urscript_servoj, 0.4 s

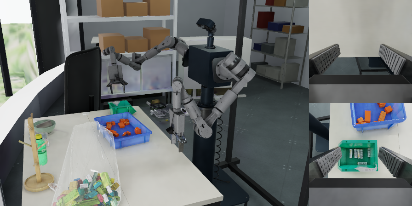R joints -65 55 104 -94 82 112 -61, 472 -343 160, 0 47 -88, 100 0 0, 78. L joints 44 93 -100 -108 -22 151 -28, 364 439 104, -3 0 -100, 1 -100 0, 81. Camera 935 1678 837, -32 -88 -34, -94 34 0
servoj([-1.1346, 0.9548, 1.8126, -1.6324, 1.4304, 1.9524, -1.0681]) # right
rq_move(7) # right
servoj([0.7687, 1.6148, -1.7405, -1.8885, -0.3773, 2.6290, -0.4830]) # left
rq_move(0) # left

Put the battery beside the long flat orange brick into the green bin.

halt
